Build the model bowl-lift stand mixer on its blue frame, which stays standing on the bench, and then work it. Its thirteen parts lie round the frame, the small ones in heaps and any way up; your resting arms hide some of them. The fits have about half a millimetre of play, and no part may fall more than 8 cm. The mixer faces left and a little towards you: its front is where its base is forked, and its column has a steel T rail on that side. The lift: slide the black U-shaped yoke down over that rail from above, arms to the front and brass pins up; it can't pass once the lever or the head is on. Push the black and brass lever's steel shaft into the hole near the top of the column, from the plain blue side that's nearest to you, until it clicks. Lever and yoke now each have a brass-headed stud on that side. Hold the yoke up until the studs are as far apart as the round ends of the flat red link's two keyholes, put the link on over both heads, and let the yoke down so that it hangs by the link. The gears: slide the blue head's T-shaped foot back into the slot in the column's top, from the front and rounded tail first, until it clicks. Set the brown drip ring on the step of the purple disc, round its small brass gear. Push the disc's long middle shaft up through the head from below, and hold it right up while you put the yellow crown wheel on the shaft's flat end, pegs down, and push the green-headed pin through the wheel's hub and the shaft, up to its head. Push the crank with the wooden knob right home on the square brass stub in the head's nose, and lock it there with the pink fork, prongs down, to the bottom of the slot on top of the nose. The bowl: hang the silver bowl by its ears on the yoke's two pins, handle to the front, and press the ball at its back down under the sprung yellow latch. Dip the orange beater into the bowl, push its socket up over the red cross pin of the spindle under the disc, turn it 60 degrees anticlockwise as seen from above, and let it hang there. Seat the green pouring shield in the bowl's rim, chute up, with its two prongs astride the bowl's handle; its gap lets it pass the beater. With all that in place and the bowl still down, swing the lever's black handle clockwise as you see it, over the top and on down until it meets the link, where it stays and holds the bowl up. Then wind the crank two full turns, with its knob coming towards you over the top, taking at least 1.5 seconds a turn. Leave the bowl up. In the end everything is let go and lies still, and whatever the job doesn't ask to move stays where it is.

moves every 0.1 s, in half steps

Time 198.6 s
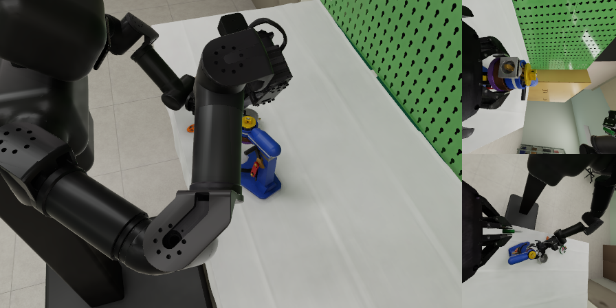C552 R502647400474588538589507545010e487628312 L517721440574499433433500426072e415678507

R514452541504522482491e507440523
R513474547502528482491
R512490557503528480491
R511498559503528478491
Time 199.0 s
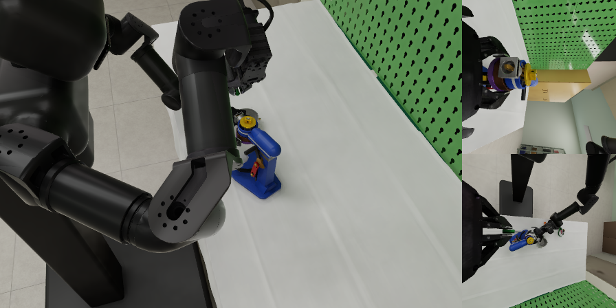C552 R506643410495590544597493525010e489620319 L517721440574499433433500426072e415678507

R513498560505530479491
R510504556505528480491
R515508554505534479491e493426538
R512534553503534478491e501460540
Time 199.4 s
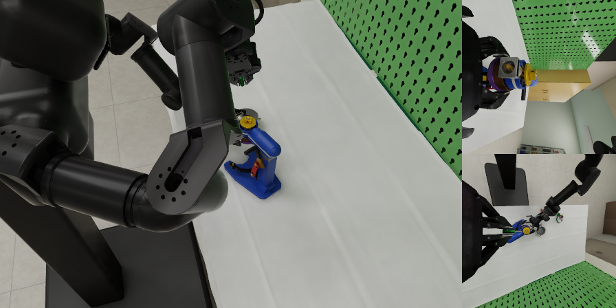C552 R509645419512588546598481510010e490613325 L517721440574499433433500426072e415678507

R509556548503534480491e504484537
R505546534503526486491e502486524
R503560522501520490491e502498507
R502572511500514494491
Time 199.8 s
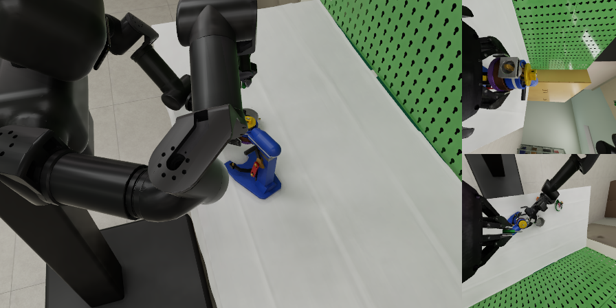C552 R510654425527585545596472495010e490612328 L517721440574499433433500426072e415678507

R501582503499510497491
R500582500499508497491
R498582499499506497491e501520490
R497580501501506498491e501518490
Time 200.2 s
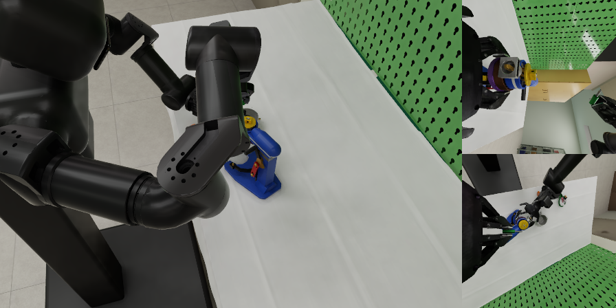C552 R510669426532584545595470490010e491617327 L517721440574499433433500426072e415678507

R501554496
R499556497498504499491
R503566503499506496491
R497584501499506497491
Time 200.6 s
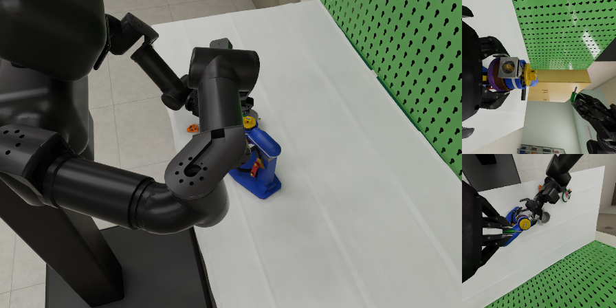C552 R511681426536583543593467486010e492623327 L517721440574499433433500426072e415678507

R494560500
R496556501500502500491
R501556504501504498491
R495562502498504499491
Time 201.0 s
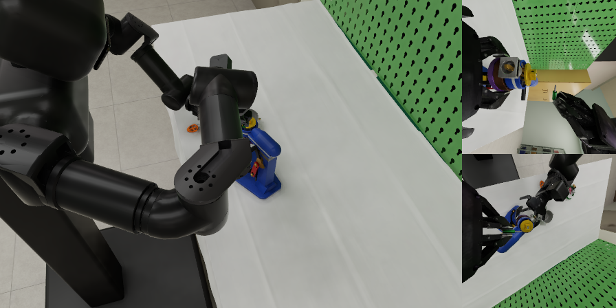C552 R511692427539582543592465483010e492629327 L517721440574499433433500426072e415678507

R497548503
R497532501
R501526504500502500491
R501524509
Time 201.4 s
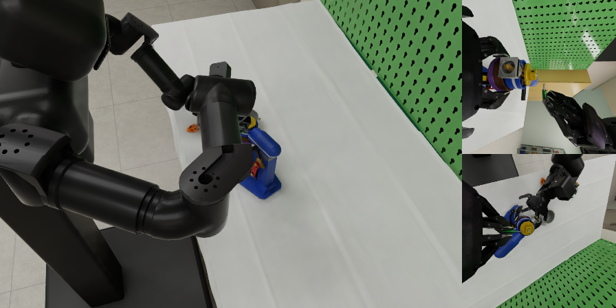C552 R511698428539582542592465482010e492633329 L517721440574499433433500426072e415678507

R499524508
R500520506
R501518504
R501518504
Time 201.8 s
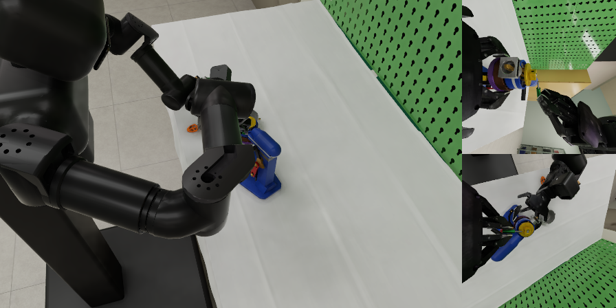C552 R511701430540582542592465482010e493635330 L517721440574499433433500426072e415678507

R500518506
R501514504
R499510502
R500506500
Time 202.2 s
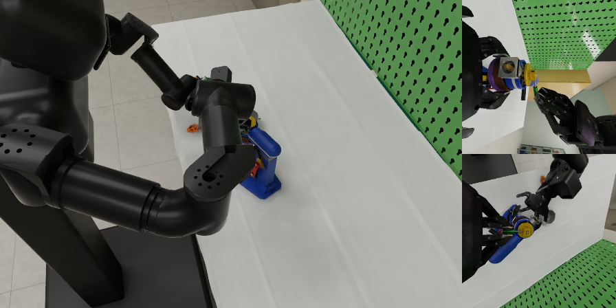C552 R511702430540582542592465482010e493636331 L517721440574499433433500426072e415678507

R498504499
R498504499
R500504500
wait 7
R501502498502496501491
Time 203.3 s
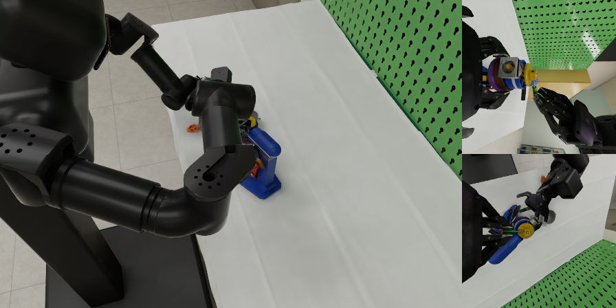C552 R511703430539582543592465483010e493636331 L517721440574499433433500426072e415678507

R504502495502490501491
R504502493
R503498499
hold
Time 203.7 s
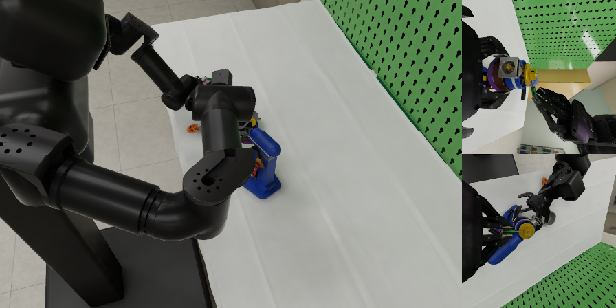C552 R512704430537582544593466485010e492636329 L517721440574499433433500426072e415678507

hold
hold
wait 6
R503500499
R504500499503502499491
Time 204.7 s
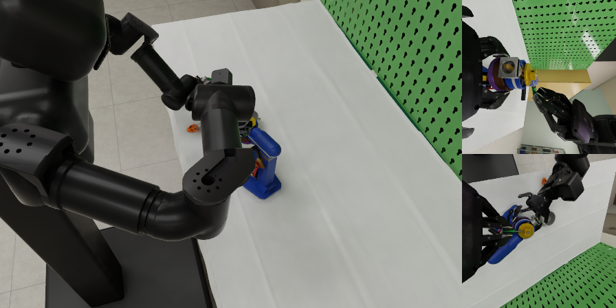C552 R512703430538581545593465485010e492636329 L517721440574499433433500426072e415678507

hold
hold
hold
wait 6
R499498502500498500491
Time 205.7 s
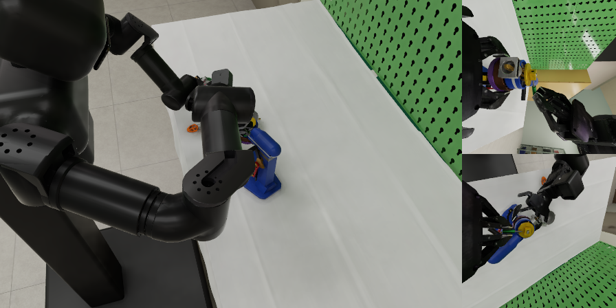C552 R512703430538581545592465485010e492636329 L517721440574499433433500426072e415678507

R497498501
hold
hold
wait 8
R500500500497500501491
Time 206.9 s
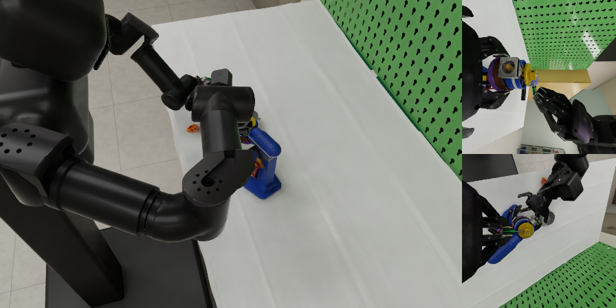C552 R512703430537581545593465486010e492636329 L517721440574499433433500426072e415678507

R502500501
R503500503
hold
R501502504
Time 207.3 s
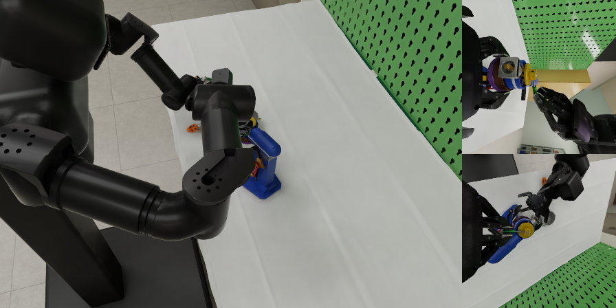C552 R512703430537581544593465486010e492635330 L517721440574499433433500426072e415678507

R501502509
R501502511
R502502513
R502502513
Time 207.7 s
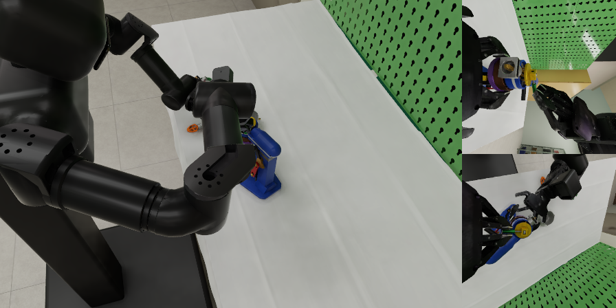C552 R513703432537581544593465486010e493636332 L517721440574500433433500426072e415678507

R502502513
R501502509
hold
hold
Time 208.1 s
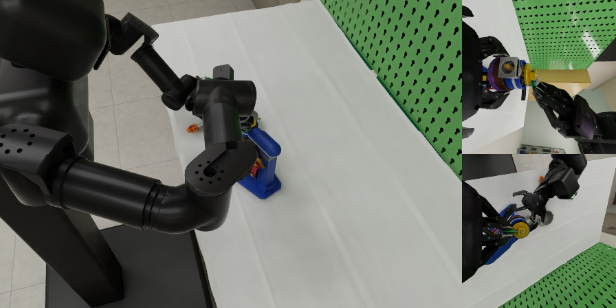C552 R513703434537581544593465486010e493636333 L517721440574500433433500426072e415678507

hold
R501502504
R501502511
R502502511
R501502511
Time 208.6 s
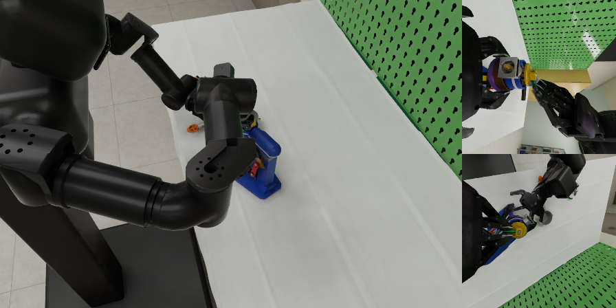C552 R513703436537581544593465486010e493636335 L517721440574500433433500426072e415678507

R500502506
hold
hold
hold
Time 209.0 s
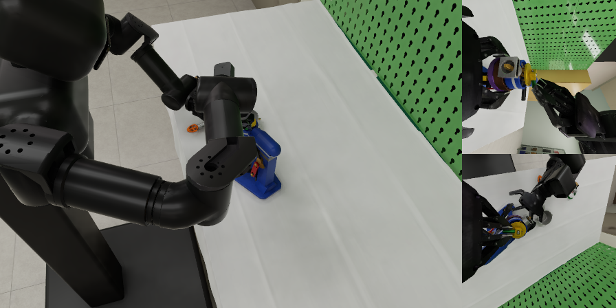C552 R513703436537581544593465486010e493636336 L518721440574500433433499426072e415678507

R500500500499500502514 L500502500500500500514
R500500500499500502513 L500504500500500500514
R500500500500500500510 L500508500499498502511
L499514502
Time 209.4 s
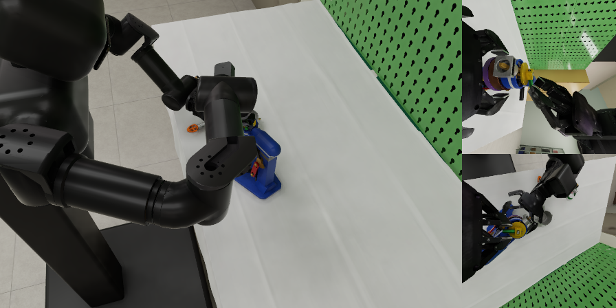C552 R513703437537582544593466486021e493635336 L518720439574498433433500426085e415678507

R492484491 L494514506
R485468482 L490512509
R483448475 L480514523
R481444475 L471514528
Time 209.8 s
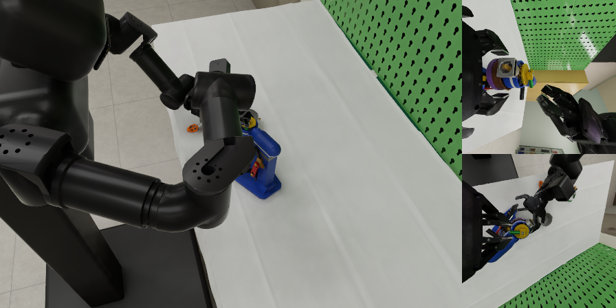C552 R510697432536582544593466486021e493633333 L516720442574497433433500426085e413677508

R484450478 L469516528
R493472489 L469516523
R501490498 L471516524
L473516523
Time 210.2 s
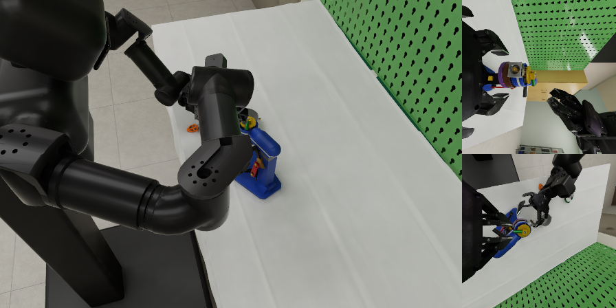C552 R508692430537582544593466486021e493630330 L511720446574498433433500426085e409676511

L479514518
L482514515
L483514513
L483516513
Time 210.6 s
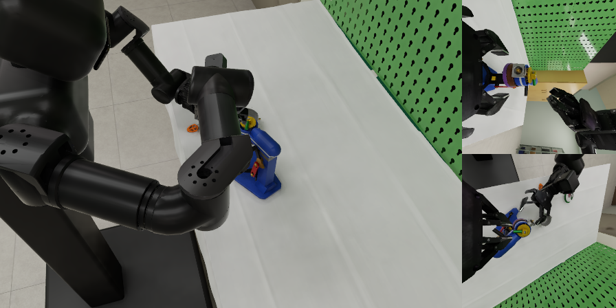C552 R508692430537582544593466486021e493630330 L508720449574498433433500426085e407675512

L483516511
L483514511
L489514509
L492514506
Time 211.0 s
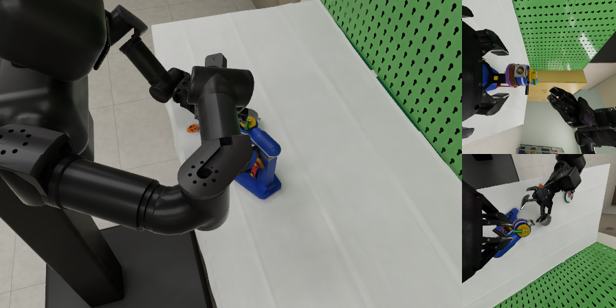C552 R508692430537582544593466486021e493630330 L506720450574498433433500426085e406674513

L494514504
L496514505
L497514503
L497514503
L497512503
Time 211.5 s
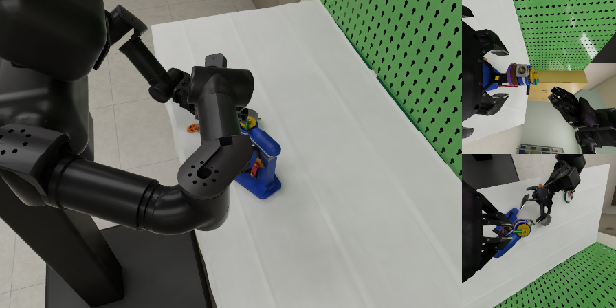C552 R508692430537582544593466486021e493630330 L506721450574499433433499426085e406674513

L499506504
L499504502
hold
hold
hold
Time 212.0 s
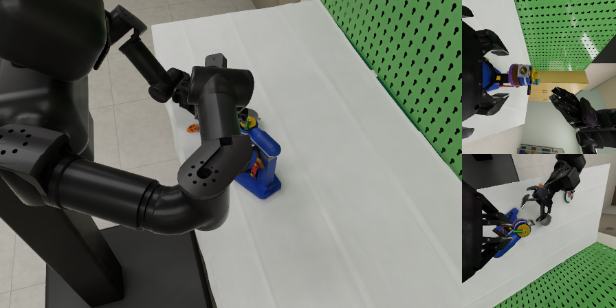C552 R508692430537582544593466486021e492631328 L506722451575499433433499425085e405673513

R505520480513498500500 L493506525502494511460
R510542459526496498500 L484512552505488523460
R505548455522498503500 L485504550504490518462
R499552455521498505500 L488502549503488516481
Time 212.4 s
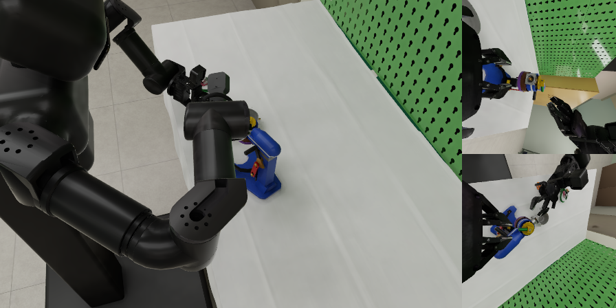C552 R511697425537573558593467482021e487638314 L503725459579511439440492421041e400667518

R505552455529498502500 L486506554503486522492
R501556454520500503500 L486504546504490518500
R499556455520500505500 L488500549504488518500
R502554456528496503500 L485506556503486522500
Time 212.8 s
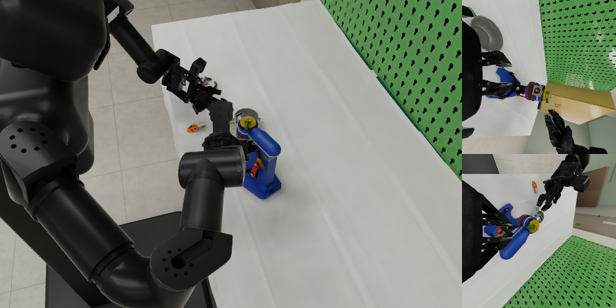C552 R513704417536559572593470478021e477645299 L500728470581526447449485415037e395660522

R502558452520498505500 L488500547502490518500
R502560450520500505500 L488502547502488518500
R505554453529498502500 L486504554503486522500
R504560451520500505500 L490500547505490516500
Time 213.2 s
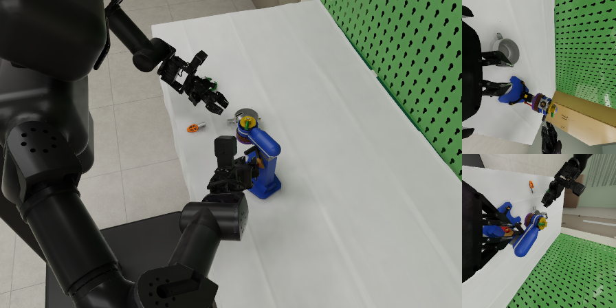C552 R515713409534545582593475474021e468651290 L496730480580540455460480411037e390652525

R501562454518500504500 L492496548505488516500
R506556458527498501500 L487504555503486522500
R501562460518498504500 L490498547503490516500
R496568473513498505500 L493498544503490516500
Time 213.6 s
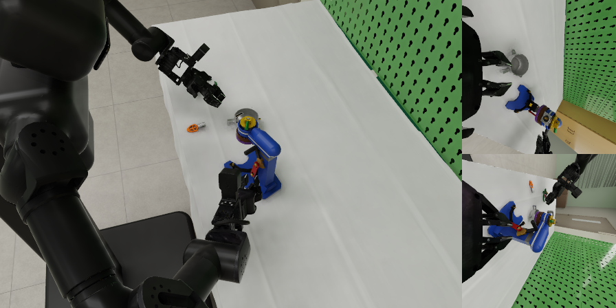C552 R517722401533531589594480472021e465658291 L493733490577553463471477407037e386647526

R497568484518498502500e488568530 L489502549504488520500
R493576483516498503500e484572535 L494498549505488516500
R491578489514500503500 L495498545506488515500
R494578498512500502500 L491500544504488518500
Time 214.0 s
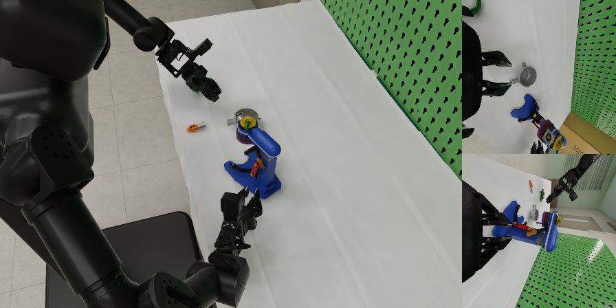C552 R518735399533520592594484470021e463671298 L489735500570565471483476404037e385643527

R491584501512498502500 L492500548502488518500
R494556500508498503500 L500494532501494509500
R492528499 L495500545504490514500
L486506561505486523500
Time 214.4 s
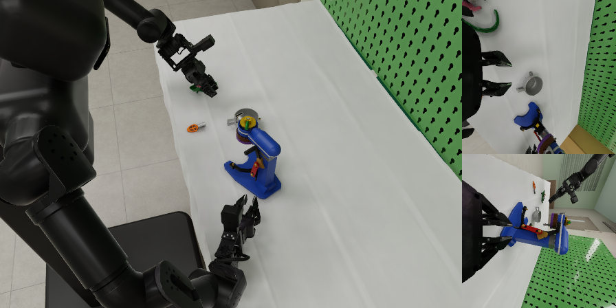C552 R517744399532517593595486471021e461680306 L486737509563575477494476403037e384642527

L495498551506490515500
L498498550505488516500
L487508561504484525500
L499498546504490514500
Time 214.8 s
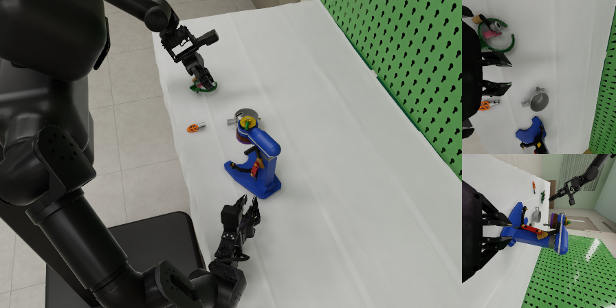C552 R517744399532517593595486471021e461680306 L483739520552584485506479403037e386641527

L499498546504488514500
L488508559504484525500
L496502547505490516500
L501498547504490514500
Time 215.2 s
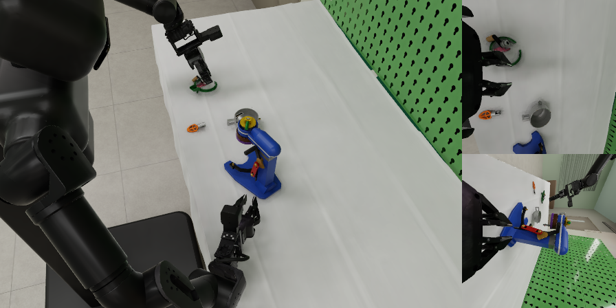C552 R517744399531517593595486471021e461680306 L479741530540591491518483403037e390642527

L488506559505484523500
L498500548503488516500
L501500540502490513500
L495504545504488518500
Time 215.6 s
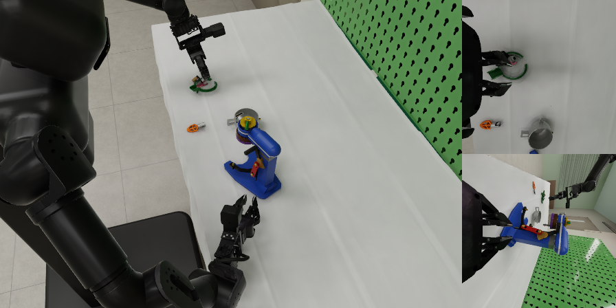C552 R517744399531517593595486471021e461680306 L476743540526596497529489405037e396644526

L495504545504488518500e541524493
L505498523502494507500e523518493
L500504517500494506500
L492506523501494511500
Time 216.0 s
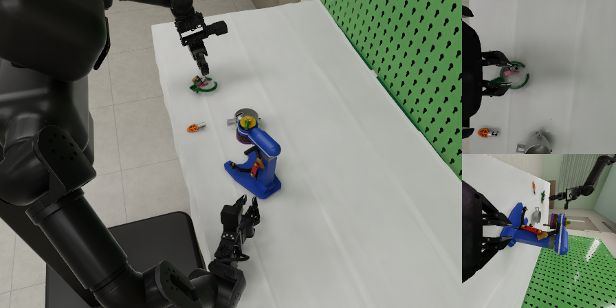C552 R517744399531517593595486471021e461680306 L474744546518598499535493406037e402647525

L500502523502494507500
L503500516501496504500
L502500513500498506500
L502500513501496504500
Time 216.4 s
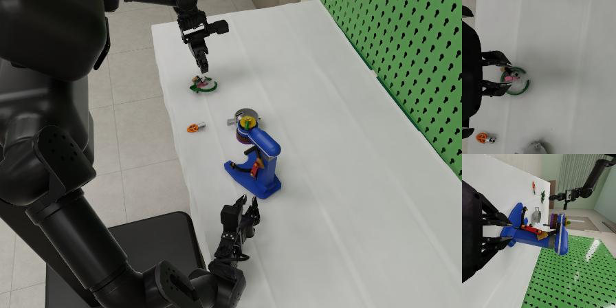C552 R517744399531517593595486471021e461680306 L473744550512599500538496407037e407648524

L504498512501496504500
L500500513502496505500
L506498508
L503498503
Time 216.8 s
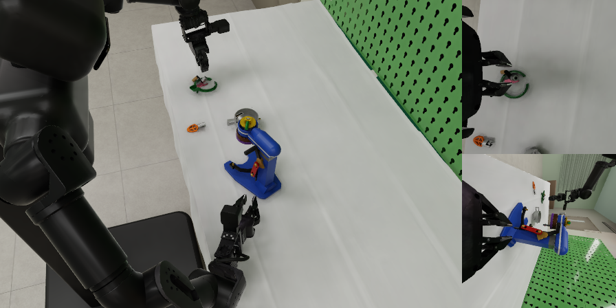C552 R517744399531517593595486471021e461680306 L473745552510600502540498408037e409649523

L504498501
L504498499
L504498499
L504498499
L504498499
L503498499
